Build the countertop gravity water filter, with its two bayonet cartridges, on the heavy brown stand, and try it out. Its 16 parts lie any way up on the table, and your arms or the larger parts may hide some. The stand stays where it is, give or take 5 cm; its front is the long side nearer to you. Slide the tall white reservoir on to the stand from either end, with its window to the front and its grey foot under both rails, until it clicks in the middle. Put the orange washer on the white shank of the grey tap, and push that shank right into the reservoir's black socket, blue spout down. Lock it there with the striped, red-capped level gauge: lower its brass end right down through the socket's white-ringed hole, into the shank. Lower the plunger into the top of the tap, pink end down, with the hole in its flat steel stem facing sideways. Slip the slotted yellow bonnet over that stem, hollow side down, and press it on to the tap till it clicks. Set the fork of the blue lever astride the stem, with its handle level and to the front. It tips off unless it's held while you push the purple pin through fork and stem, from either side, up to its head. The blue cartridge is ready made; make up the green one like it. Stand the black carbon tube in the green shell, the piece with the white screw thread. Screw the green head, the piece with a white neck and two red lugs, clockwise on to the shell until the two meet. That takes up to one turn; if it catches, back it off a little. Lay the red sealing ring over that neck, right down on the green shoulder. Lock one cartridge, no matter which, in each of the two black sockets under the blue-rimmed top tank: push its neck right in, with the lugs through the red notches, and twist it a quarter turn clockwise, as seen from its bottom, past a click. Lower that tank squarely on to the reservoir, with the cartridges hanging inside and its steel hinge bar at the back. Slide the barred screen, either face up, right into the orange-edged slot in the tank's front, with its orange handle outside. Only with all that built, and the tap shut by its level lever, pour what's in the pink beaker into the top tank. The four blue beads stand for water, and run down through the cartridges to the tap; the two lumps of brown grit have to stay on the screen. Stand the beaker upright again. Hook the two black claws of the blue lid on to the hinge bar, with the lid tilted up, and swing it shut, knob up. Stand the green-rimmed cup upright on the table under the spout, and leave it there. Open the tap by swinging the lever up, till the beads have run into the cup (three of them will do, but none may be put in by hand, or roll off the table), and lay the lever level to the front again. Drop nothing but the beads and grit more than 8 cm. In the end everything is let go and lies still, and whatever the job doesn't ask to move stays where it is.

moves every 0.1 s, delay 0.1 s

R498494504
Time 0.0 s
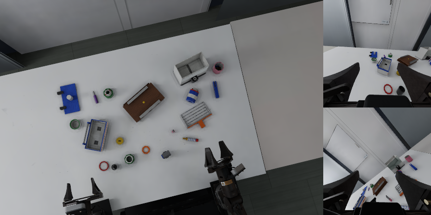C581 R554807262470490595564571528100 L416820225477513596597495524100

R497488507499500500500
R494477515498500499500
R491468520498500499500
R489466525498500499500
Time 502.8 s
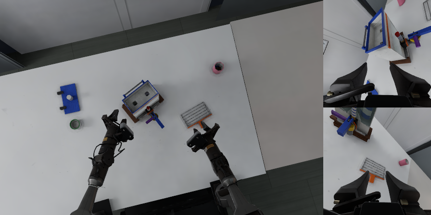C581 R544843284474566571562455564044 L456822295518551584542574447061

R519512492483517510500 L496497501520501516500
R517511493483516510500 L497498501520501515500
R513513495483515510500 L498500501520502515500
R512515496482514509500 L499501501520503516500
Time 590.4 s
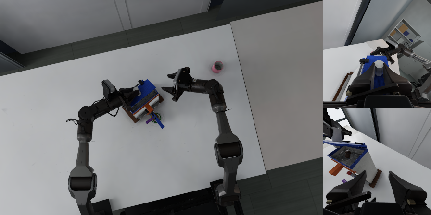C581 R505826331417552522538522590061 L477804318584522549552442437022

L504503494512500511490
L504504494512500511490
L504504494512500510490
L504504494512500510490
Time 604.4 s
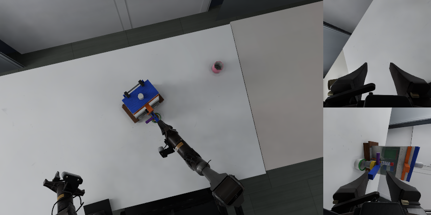C581 R499842287440540569475408531046 L399819231469576557578554470060

R498481502
R498481502
R498481502
R498481503
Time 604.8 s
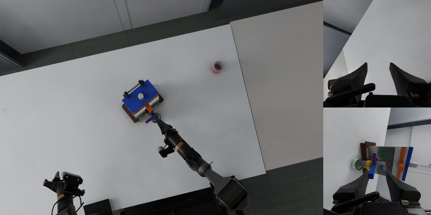C581 R499838287440540569475408531046 L399819231469576557578554470060

R498481503
R498482504
R497482505
R496482505
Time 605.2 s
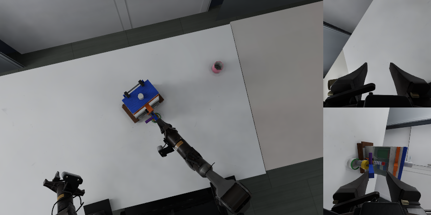C581 R498834288440540569475408531046 L399819231469576557578554470060

R495482506
R495482507
R495483507
R497486505
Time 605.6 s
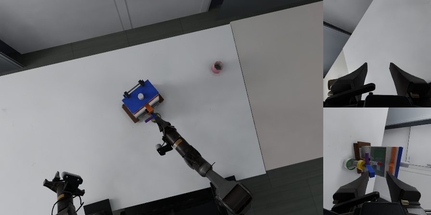C581 R497830290440541569474409532046 L399819231469576557578554470060

R498489503
R499491502
R499492502
R499492502
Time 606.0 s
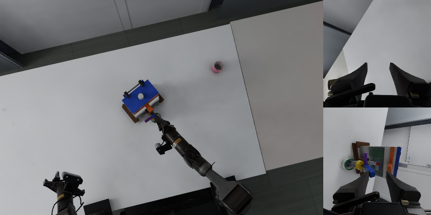C581 R496829290440541569474409532046 L399819231469576557578554470060

R499492502
R499493502
R499493502
R499493502
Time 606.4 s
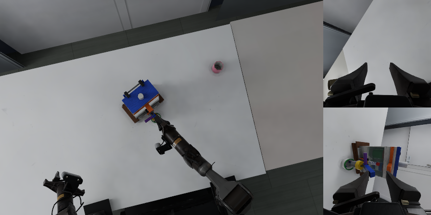C581 R496829290440541569474409532046 L399819231469576557578554470060

R499493502
R499493501
R499493501
R499493502
R499493501
R499493501
R499493501
R499493501
R499493502
R499493501
R499494501
R500495501
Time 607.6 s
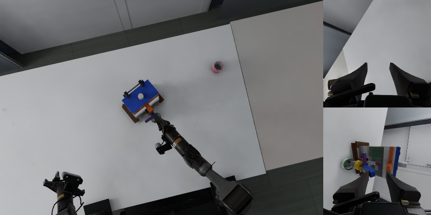C581 R496828290440540569475409531046 L399819231469576557578554470060

R500495501
R499495501
R500495501
R500495501
R499496501
R499496501
R500496501
R500496501
R499496501
R499496501
R499496501
R500497501
R500497501
R499497501
R499500501
R499503502
R499510502
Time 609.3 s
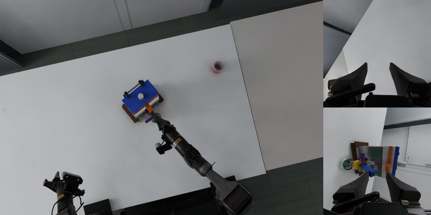C581 R496828291440539570475408531046 L399819231469576557578554470060

R499517502
R499523501
R499526500
R504523495
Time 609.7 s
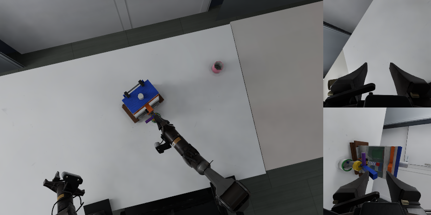C581 R495831292440538570476407529046 L399819231469576557578554470060

R508519490
R509518487
R509517486
R508518486
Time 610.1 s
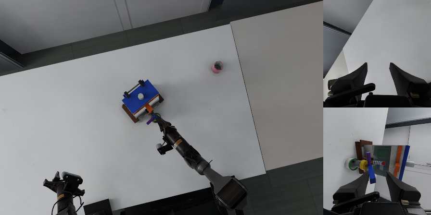C581 R498836290440538571476408530046 L399819231469576557578554470060

R507519487
R506521488
R505522488
R503523488
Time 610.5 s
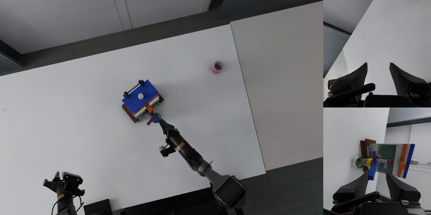C581 R501841288441538571477407530046 L399819231469576557578554470060

R503523489
R501522491
R500522492
R499513493
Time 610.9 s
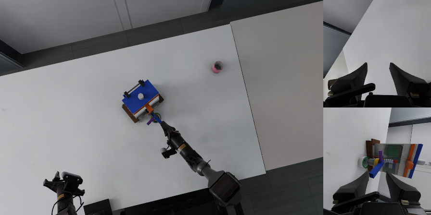C581 R502847286441538572476407529046 L399819231469576557578554470060

R500504493
R501500491
R503500488
R505502487
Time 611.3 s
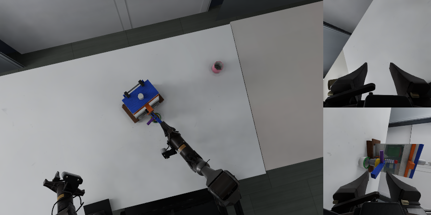C581 R503847286441537572477407528046 L399819231469576557578554470060

R506503486
R506503487
R505503488
R503504491
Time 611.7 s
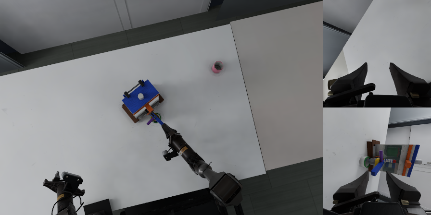C581 R504846283440536571477407528046 L399819231469576557578554470060

R502505493
R501506494
R501506494
R501506494
R501506494
R501506494
R501505494
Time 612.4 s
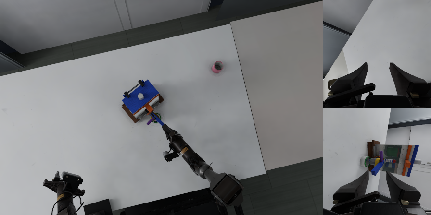C581 R504846282440537571477407529046 L399819231469576557578554470060

R501503496
R500501498
hold
hold
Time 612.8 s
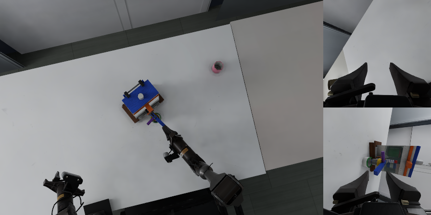C581 R505847281440538570476408530046 L399819231469576557578554470060

R503498495
R507496492
R517491496497503504514
R525486502493506508514
R525486517490508512507
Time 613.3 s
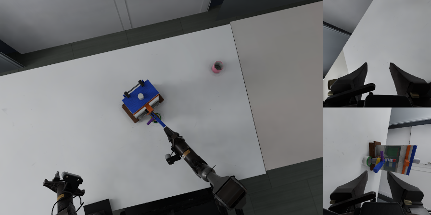C581 R508844280440538571479407531056 L399819231469576557578554470060

R521488528488509514500
R513492537488508513500
R507491543489506511500
R503494540490504509500
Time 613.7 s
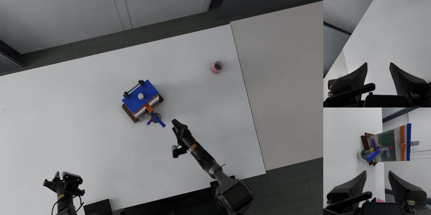C581 R514841288442538572496411544059 L399819231469576557578554470060

R501499540490503507500
R499502539490502505500
R499502537491502504500
R499502529493502503500
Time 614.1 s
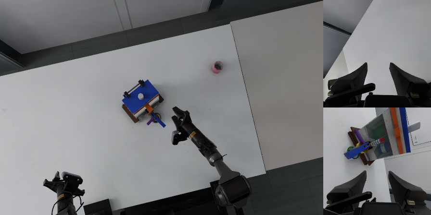C581 R514839301441541570505416554059 L399819231469576557578554470060

R497504522493501501500
R495505519493500501500
R495505517494500500500
R496505515495500500500
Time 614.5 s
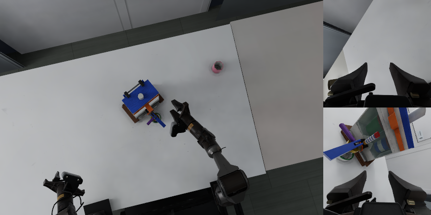C581 R512840308440545567507421560059 L399819231469576557578554470060

R497504513496500500500
R498504512497500500500
R498503512497500500500
R498503512497500500500
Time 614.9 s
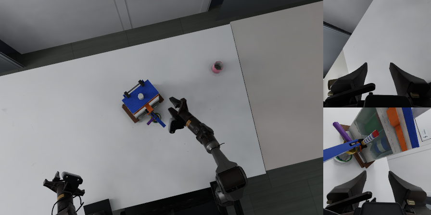C581 R510841311440548564507423564060 L399819231469576557578554470060

R499503511497501500500
R500503508
R502502506
R502501505
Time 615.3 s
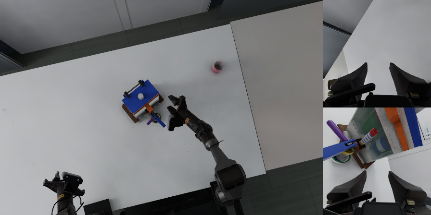C581 R510842313440549563507425566060 L399819231469576557578554470060

R501501505
R501501505
R502501505
R502501504
R502500505
R502501505
R502501505
R502500505
R502500505
R502500505
R505497501
R509494497
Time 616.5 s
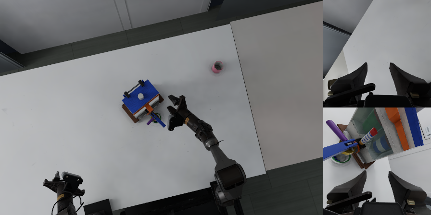C581 R510842313440550562507426566060 L399819231469576557578554470060

R519486488500504503500
R527479481500507507500
R533475479500511512500
R535472482501514515500
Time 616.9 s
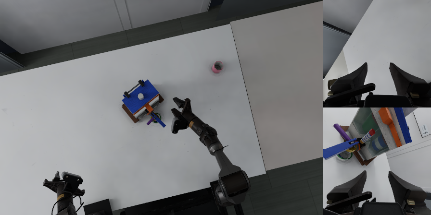C581 R516838308441548565512426566060 L399819231469576557578554470060

R536470485501516517500
R536469487501516518500
R536470488501516518500
R535471489501516518500
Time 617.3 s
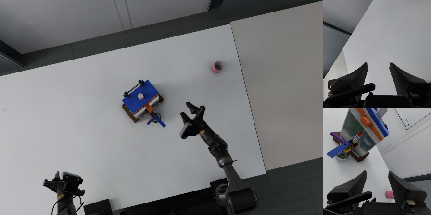C581 R528829303447538575536430561060 L399819231469576557578554470060

R535472490501516518500
R536472490501516518500
R535472491501516518500
R535473491501516518500
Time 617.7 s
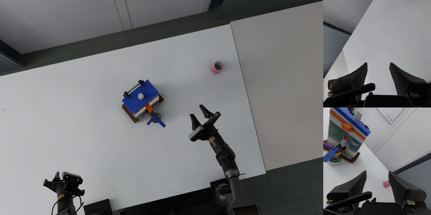C581 R539820299455528585559438552060 L399819231469576557578554470060

R535475492500516517500
R536478492499517517500
R535480492499517517500
R533481492499517516500
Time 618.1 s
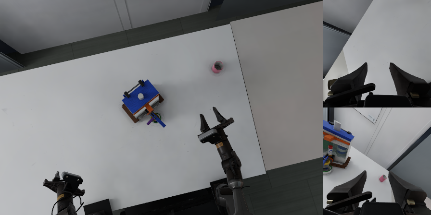C581 R550811296467520592578450538060 L399819231469576557578554470060

R532483493499517517500
R531483494500517517500
R527486495500516517500
R523489496500516517500
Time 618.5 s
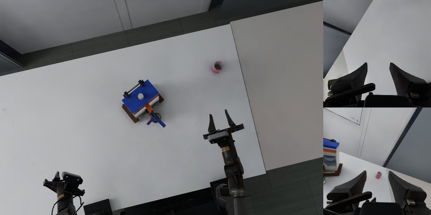C581 R560804294482515597591466522060 L399819231469576557578554470060

R514495497499511510500
R506498498499506504500
R502500499
hold
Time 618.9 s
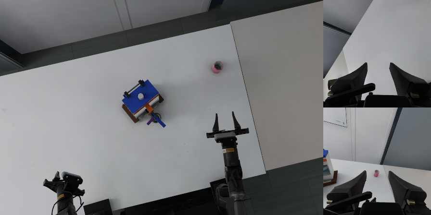C581 R565803293493515599597479510060 L399819231469576557578554470060

R499498500
R499498500
R499498500
R499498500
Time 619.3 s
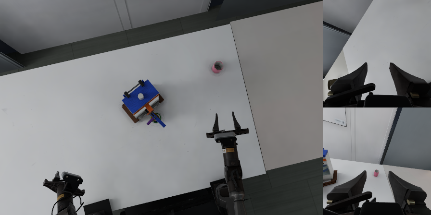C581 R565803293493515599597479510060 L399819231469576557578554470060

R499498500
R499498500
R499498500
R499498500
R499498500
R499498500
R500498500
R499498500
R499498500
R499498500
R500498500
R500498500
R499498500
R499498500
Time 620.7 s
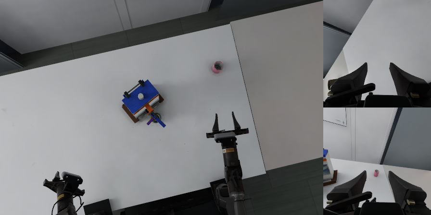C581 R565803293493515599597478510060 L399819231469576557578554470060

R499498500
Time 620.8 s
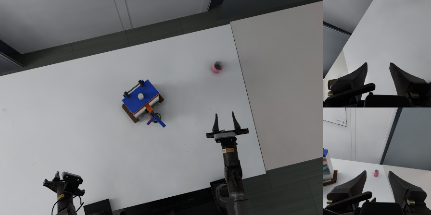C581 R565803293493515599597478511060 L399819231469576557578554470060

done
